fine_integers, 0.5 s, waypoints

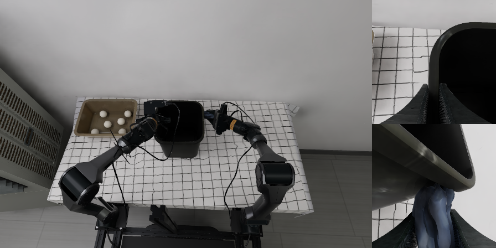R 426 -125 198, 59 73 -35, 58 -7 81, 28. L 392 115 223, 71 -3 -71, 3 -100 7, 10. Camera -103 -43 1026, 50 3 -87, 4 -100 -1
42556,-12496,19773,14135,20764,17349,2795,39199,11532,22315,28578,820,11789,983

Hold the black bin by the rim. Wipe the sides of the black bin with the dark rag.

43054,-11799,16225,14882,21445,16954,0,39159,10932,21450,28745,405,11566,0
